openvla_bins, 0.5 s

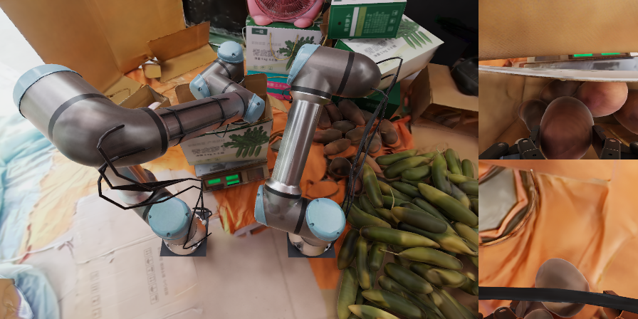R 300 -270 1342, -16 55 82, -50 -76 42, 87. L -6 -172 1013, 6 46 88, -98 18 -3, 63. Camera 1128, -2 -47 -88

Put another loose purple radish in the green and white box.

127 131 131 128 128 128 255 128 130 131 128 128 128 67
